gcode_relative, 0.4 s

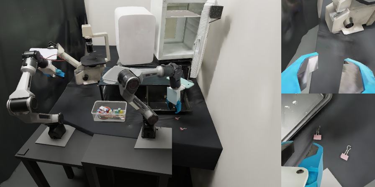R 114 -425 80, 15 -20 -97, -69 -72 4, 36. L 270 324 202, 72 2 -69, 6 -100 3, 40. Camera -714 -240 786, 81 2 -58, 3 -100 1

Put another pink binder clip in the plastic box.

T1 G91 G1 X-5.0 Y-24.7 Z-37.3 A10.0 B5.1 C0.7 S36.7
T2 G91 G1 X0.0 Y0.0 Z0.0 A0.0 B0.0 C0.0 S41.0
